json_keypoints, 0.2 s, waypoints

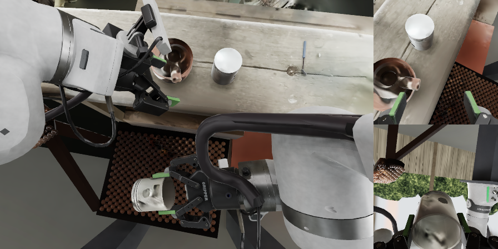R 312 41 398, -15 94 -30, -97 -20 -14, 68. L 545 28 434, 16 -58 -80, -93 -35 7, 91. Camera 384 -21 800, 19 3 -98, 4 -100 -2
{"right": {"points": [329.9, -72.6, 433.4, 354.6, 49.4, 404.0, 269.0, 31.9, 391.8]}, "left": {"points": [526.0, 97.6, 530.5, 493.2, 8.6, 438.4, 596.5, 47.9, 430.4]}}

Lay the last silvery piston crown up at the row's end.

{"right": {"points": [311.7, -111.6, 453.0, 361.2, -0.6, 440.1, 315.1, 9.7, 438.1]}, "left": {"points": [525.3, 118.0, 538.3, 465.2, 22.8, 469.2, 575.5, 22.5, 462.0]}}
